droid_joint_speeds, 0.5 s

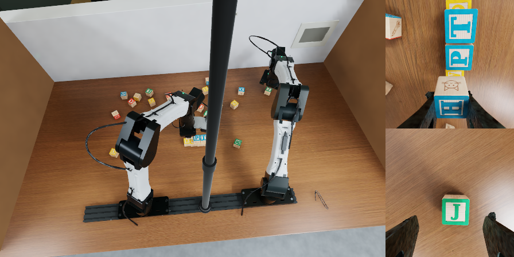R joints -14 146 129 -53 5 17, 554 -400 65, 32 -17 -93, -53 -85 -2, 56. L joints -35 107 79 -59 0 56, 289 46 93, 3 -2 -100, -100 2 -3, 29. Camera -172 47 920, 51 -2 -86, -8 -100 -2

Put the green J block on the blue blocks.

[0.00, 0.01, 0.00, 0.00, 0.00, -0.01, 0.45, -0.01, 0.01, -0.01, 0.01, -0.01, -0.01, 0.88]
